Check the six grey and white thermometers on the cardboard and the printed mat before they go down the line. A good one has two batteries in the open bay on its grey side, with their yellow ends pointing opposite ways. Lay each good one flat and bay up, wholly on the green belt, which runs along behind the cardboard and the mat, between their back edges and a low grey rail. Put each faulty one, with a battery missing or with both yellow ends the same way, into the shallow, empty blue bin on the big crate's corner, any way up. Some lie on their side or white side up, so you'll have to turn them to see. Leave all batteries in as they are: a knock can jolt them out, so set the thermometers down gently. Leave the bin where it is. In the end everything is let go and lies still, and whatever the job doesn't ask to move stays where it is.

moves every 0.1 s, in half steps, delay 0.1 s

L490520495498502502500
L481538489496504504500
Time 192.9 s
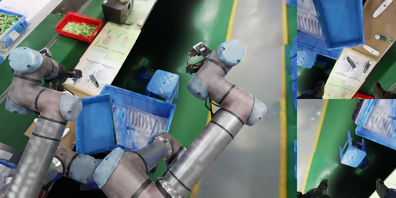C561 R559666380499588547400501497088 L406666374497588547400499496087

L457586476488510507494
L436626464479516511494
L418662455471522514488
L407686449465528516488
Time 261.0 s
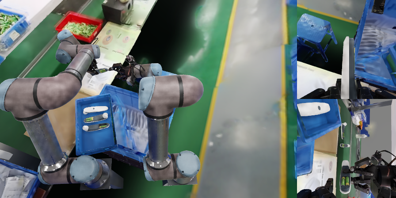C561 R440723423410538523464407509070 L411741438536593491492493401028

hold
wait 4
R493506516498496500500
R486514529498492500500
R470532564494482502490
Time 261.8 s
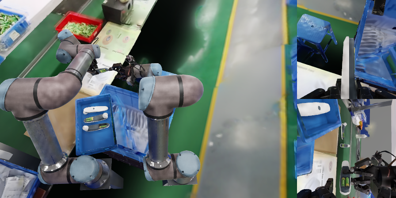C561 R439723423410538522464407509070 L411741438536593491492493401028

R459548592490474501490
R437556593490472503490
R421558584490472503490
R407556559492478502500
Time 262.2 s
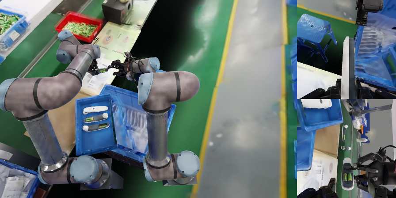C561 R434729434408538511463407509060 L411741438536593490491493401028

R396552538494486502500
R407544523496492500500
R419536512
R446524507
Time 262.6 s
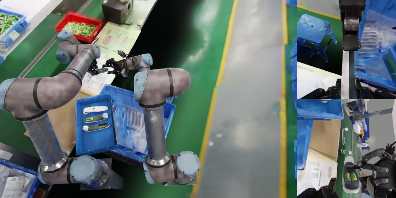C561 R422735438407537505463407509060 L411741438536593491491493401028

R466516504
R482508501500500500460
R490504501500500500460
R496502500500500500460
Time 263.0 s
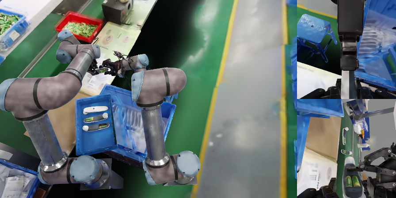C561 R419737438407537505463407509060 L411741438536593491492493401028

hold
R498502500500500500460
R500500500500500500464
R500500500500500500464 L500498502500500500536
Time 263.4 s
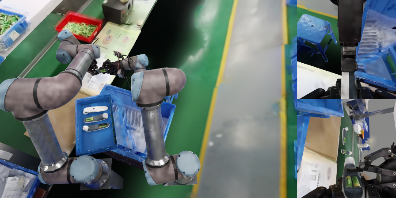C561 R418737438407537505463407509036 L411741438536593491492493401028

R500500500500500500464 L502498502500500500536
L502498500500500500536
L502498500500500500536
R500500500476510501490 L504502502500500498528
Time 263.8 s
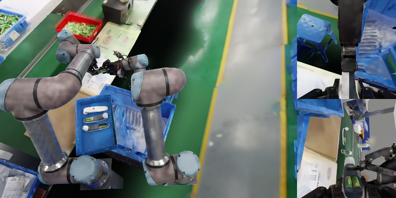C561 R418737439407537505463407509036 L411741438536593491492493401050

R500500500450520503490 L506506504500498498513
R500500500412536505490 L506506504
R500500500379548507490 L504506504
R500500500357558508490 L502506502
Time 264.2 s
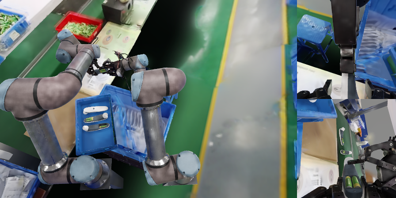C561 R418737439407537505467413535035 L412741439537593491492494401063

R500498500343562509490 L502506500
R500498500335566509490 L500504500
R500498500331568509490
R500498500349560508490
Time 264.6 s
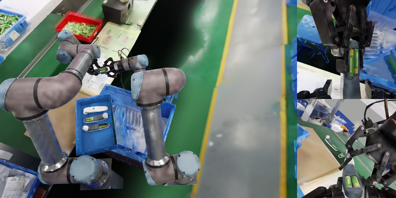C561 R418737438407537505485452587035 L412741439537593491493494400063

R500498500369552507490
R500498500406538505490
R500498500442524503490
R500498500468512502490
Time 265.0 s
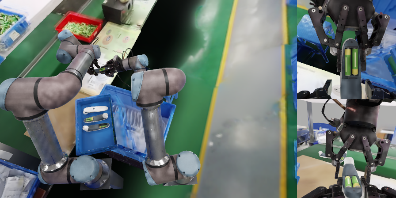C561 R418737438407537505505500600035 L412741439537593491492494400063

R500498500486506501490
R500498500494502500490
hold
hold
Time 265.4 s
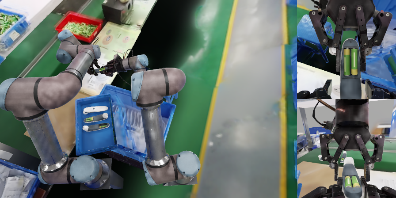C561 R418737438407538505508507599035 L412741439537593491492494401063

hold
hold
hold
hold
